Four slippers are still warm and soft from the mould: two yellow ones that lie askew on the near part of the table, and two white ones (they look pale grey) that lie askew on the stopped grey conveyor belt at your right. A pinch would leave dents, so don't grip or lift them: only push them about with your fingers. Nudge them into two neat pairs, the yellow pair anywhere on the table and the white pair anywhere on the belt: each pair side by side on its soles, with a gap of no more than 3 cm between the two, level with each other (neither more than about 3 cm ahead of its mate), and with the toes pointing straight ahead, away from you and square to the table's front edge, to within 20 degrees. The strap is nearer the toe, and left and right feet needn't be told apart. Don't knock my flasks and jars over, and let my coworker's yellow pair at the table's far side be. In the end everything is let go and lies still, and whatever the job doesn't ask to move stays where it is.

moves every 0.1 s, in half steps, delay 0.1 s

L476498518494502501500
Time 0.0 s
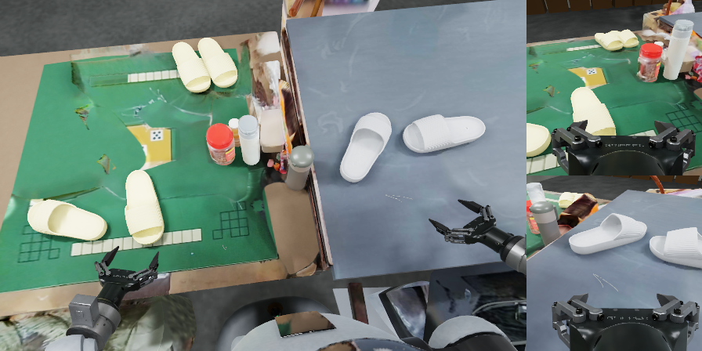C566 R619711321458558569585499552102e618679187 L422709292508557582599503488102e442663145

L455498534487504502500
L439496546487506504500e374494554
L437502543486506501500e362462554
L433506540483504503500
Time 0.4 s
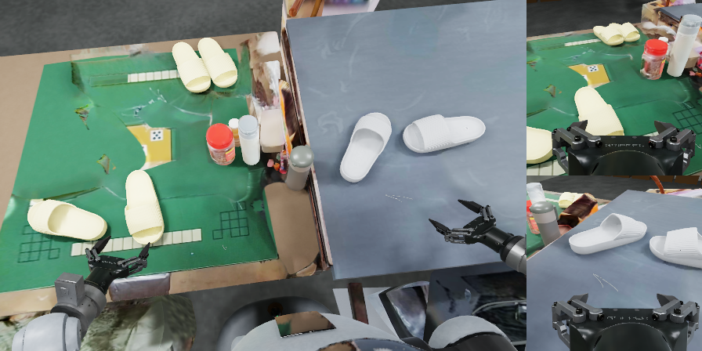C566 R619711321458558569585499552102e618679187 L416708298510562577599503485102e428664152

L434512539483504503500
L434516539483506505500
L432518538483504505500e401416573
L432520538481504505500e414420580
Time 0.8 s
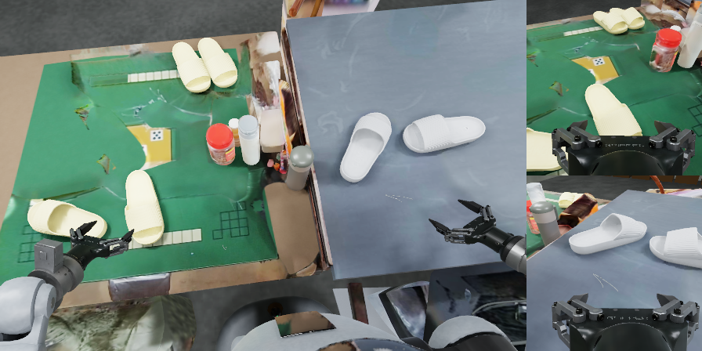C566 R619711321458558569585499552102e618679187 L405709306513571569598502479102e402651165

L432522538481504505500
L434522539483504505500
L436526537481506505500
L437530535481506503500e454434595
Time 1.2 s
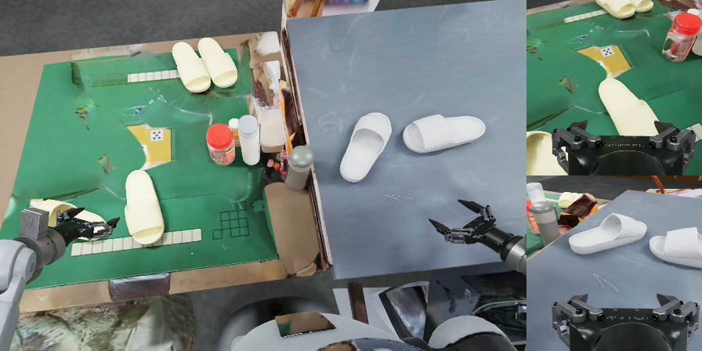C566 R619711321458558569585499552102e618679187 L391713316514580558597502474102e386636184

L435530535481504505500e462438595
L435532535480504507500
L438530537480504507500
L437536533481504505500
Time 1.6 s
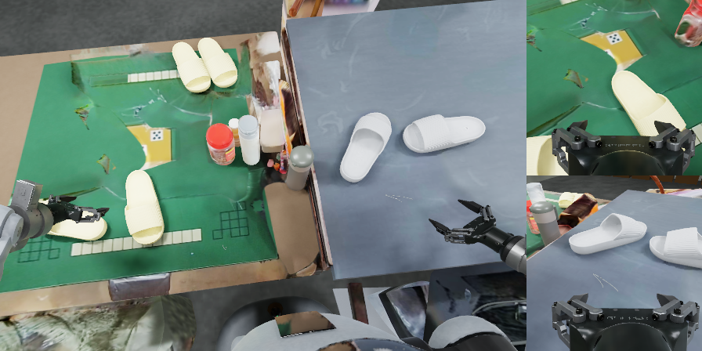C566 R619711321458558569585499552102e618679187 L382717323514586548595502469102e379625201

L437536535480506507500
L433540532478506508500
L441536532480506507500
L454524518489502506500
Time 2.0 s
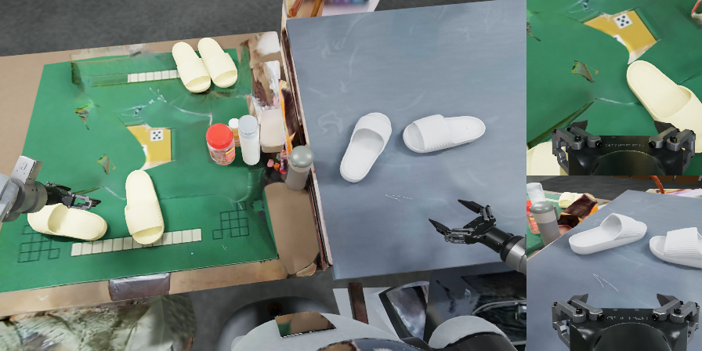C566 R619711321458558569585499552102e618679187 L371725332513593533593500463102e377617226

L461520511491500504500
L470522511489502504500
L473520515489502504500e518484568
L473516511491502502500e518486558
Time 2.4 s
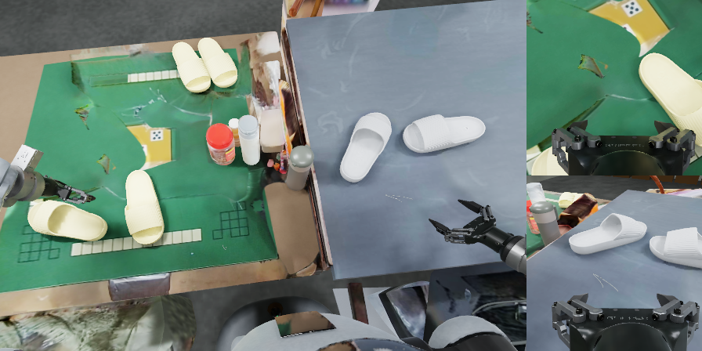C566 R619711321458558569585499552102e618679187 L365729335511596526592500461102e380615239

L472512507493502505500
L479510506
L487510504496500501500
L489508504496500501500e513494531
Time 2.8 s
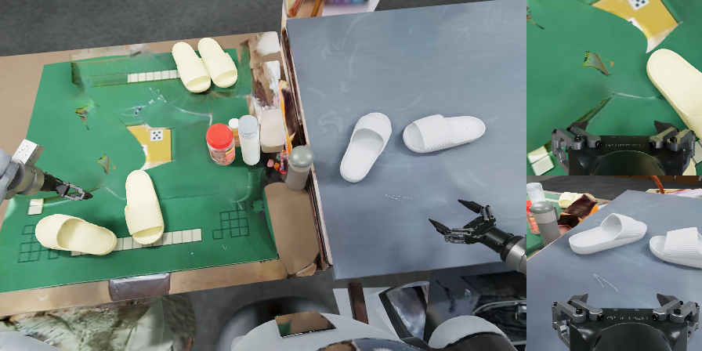C566 R619711321458558569585499552102e618679187 L361731337510597522591500459102e382613248

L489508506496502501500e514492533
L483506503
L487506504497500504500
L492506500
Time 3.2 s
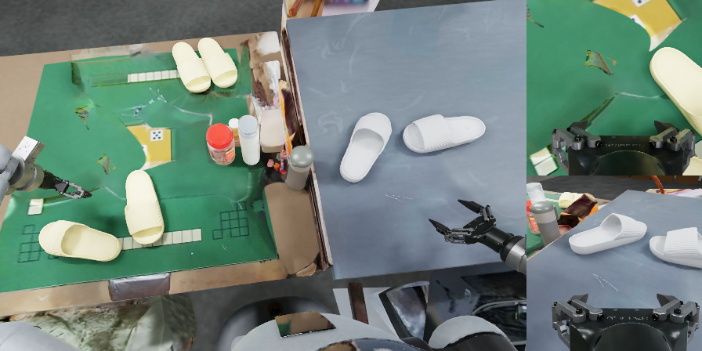C566 R619711321458558569585499552102e618679187 L360732338509598520591500458102e384613253

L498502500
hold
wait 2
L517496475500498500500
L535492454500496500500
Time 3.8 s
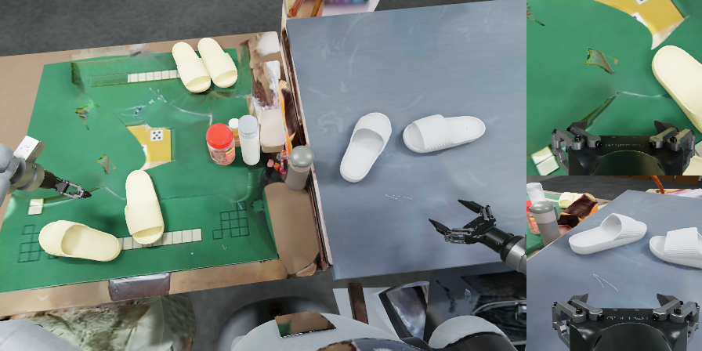C566 R619711321458558569585499552102e618679187 L359733338508598519591501459102e384613253

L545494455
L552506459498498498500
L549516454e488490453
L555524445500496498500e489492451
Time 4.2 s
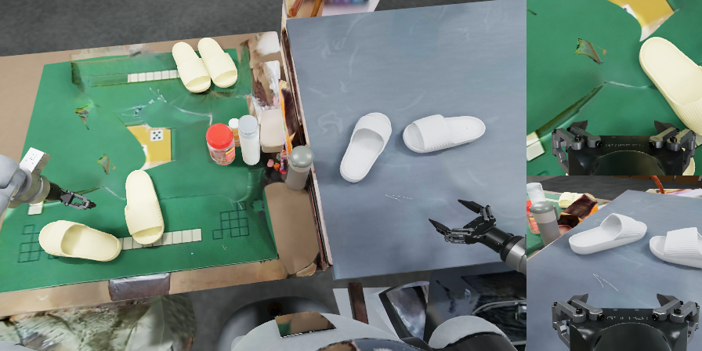C566 R619711321458558569585499552102e618679187 L365733328507598519593501462102e381611242

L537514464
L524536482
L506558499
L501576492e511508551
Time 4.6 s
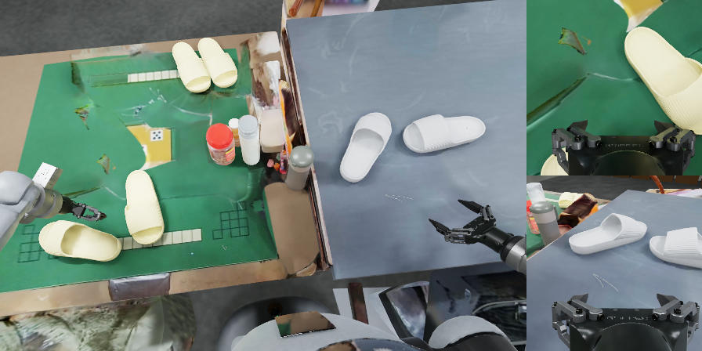C566 R619711321458558569585499552102e618679187 L372739323507598520593500463102e380610237

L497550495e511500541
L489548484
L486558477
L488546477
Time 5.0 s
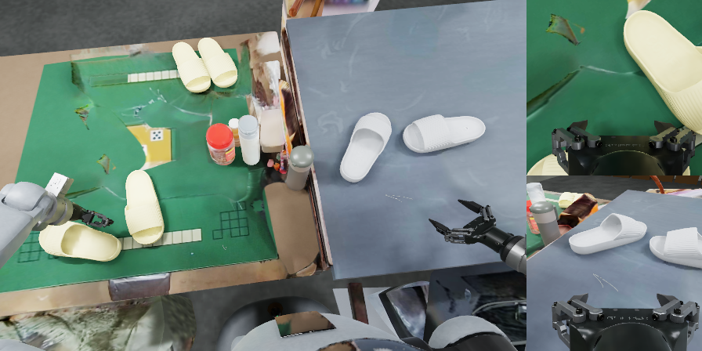C566 R619711321458558569585499552102e618679187 L372751320507598520593500463102e381612244

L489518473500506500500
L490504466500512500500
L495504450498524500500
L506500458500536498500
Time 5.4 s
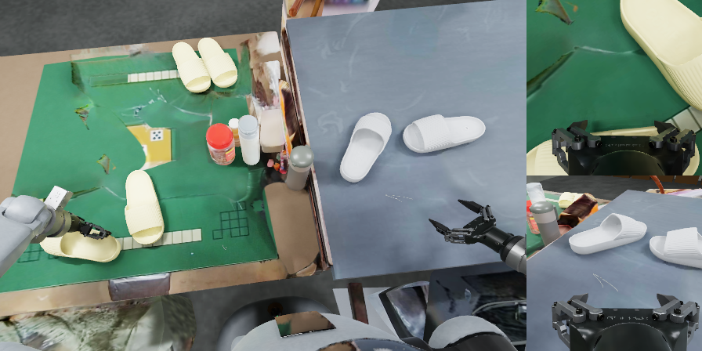C566 R619711321458558569585499552102e618679187 L369755314508598518590501457102e380614242

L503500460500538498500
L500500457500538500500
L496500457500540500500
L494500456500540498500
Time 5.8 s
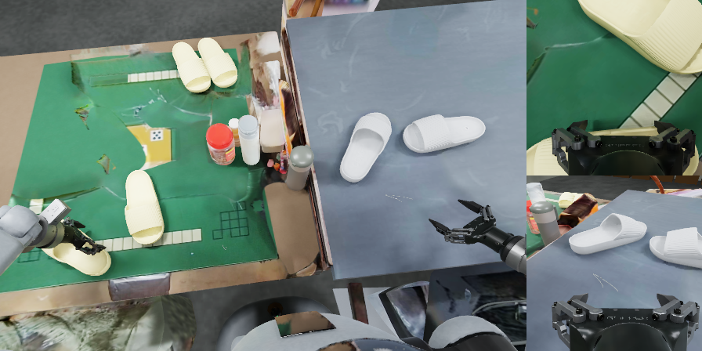C566 R619711321458558569585499552102e618679187 L369755305513598516574501433102e379612238

L488500457498538500500
L479500459500536502500
L476500463500538500500
L475500461500538500500
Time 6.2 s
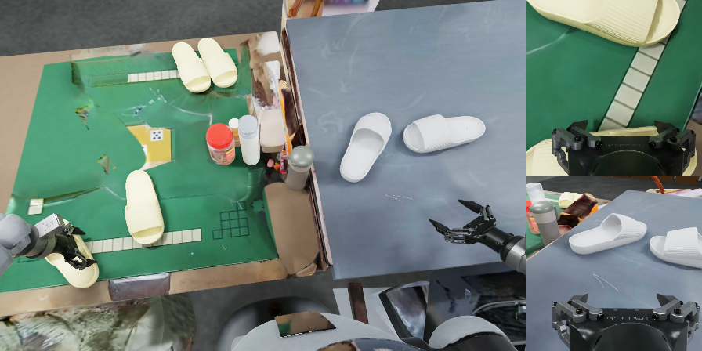C566 R619711321458558569585499552102e618679187 L367755297518598511551500414102e379612236

L468500464500538502500
L470500464500538500500
L465500467498538502500
L463502467498538502500
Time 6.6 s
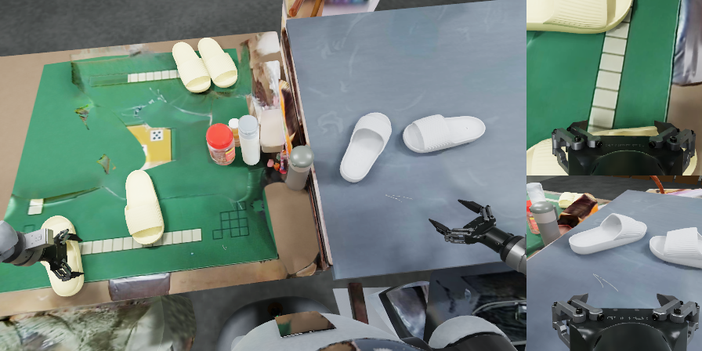C566 R619711321458558569585499552102e618679187 L362755291520598506525501403102e379612236

L460500472500540502500
L456500472500538502500
L483488485500522502500
L509478496
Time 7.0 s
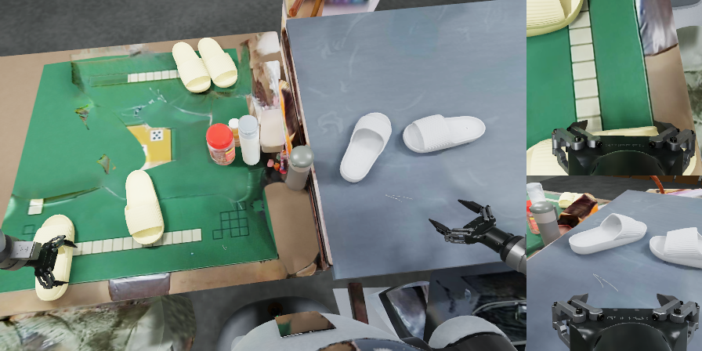C566 R619711321458558569585499552102e618679187 L356755285521598500498500400102e379612236

L526446503e488492422
L526420501e488504392
L524406513
L522404514
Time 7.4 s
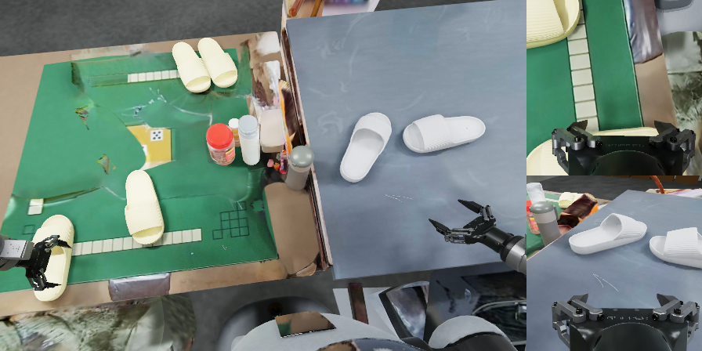C566 R619711321458558569585499552102e618679187 L358743283519598498497499400102e378613222

L514444511
L515482517505500497500e503544474
L506494511e499494504
L497496504
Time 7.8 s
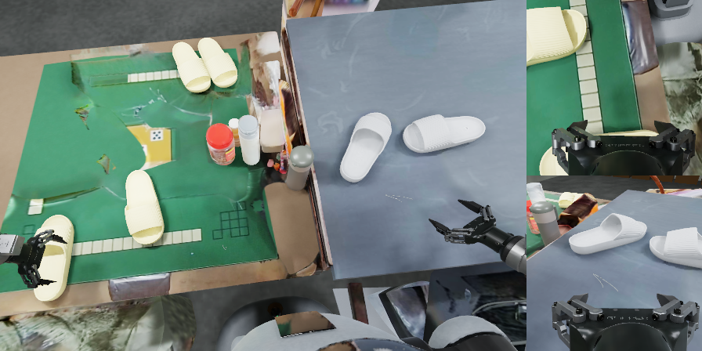C566 R619711321458558569585499552102e618679187 L361733285520598499496500400102e378625208

hold
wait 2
L509496528502496502500
L520492557501492506500
L522492559496494511500
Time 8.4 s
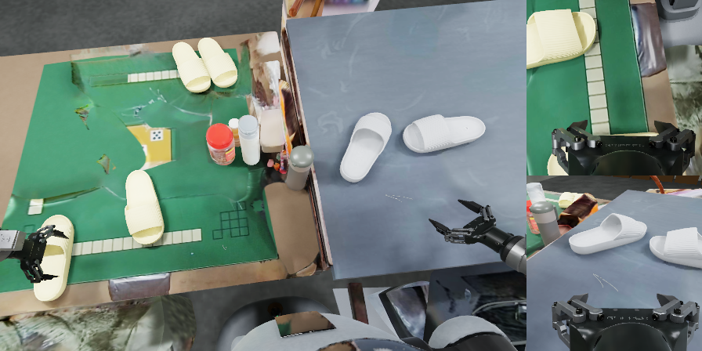C566 R619711321458558569585499552102e618679187 L362732290520598502500502400102e377616214

L530500556497494507500
L529498560499494506500
L517498540
L515500537499496506500
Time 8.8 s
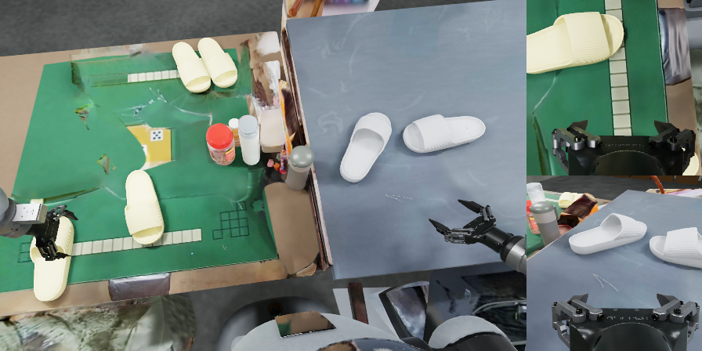C566 R619711321458558569585499552102e618679187 L367731302514599501504501400102e379604230

L521502553497492507500
L529496573499492508500
L515500541499496506500
L513504539499496506500
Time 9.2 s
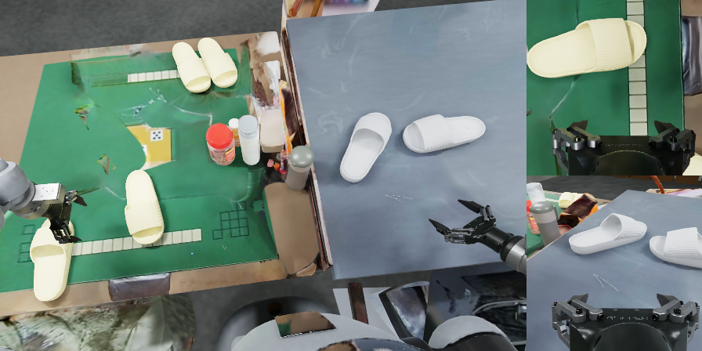C566 R619711321458558569585499552102e618679187 L371731312510599501509500400102e382601241

L518506554499490508500
L526502568500492508500
L514502543501496506500
L508504532499496504500
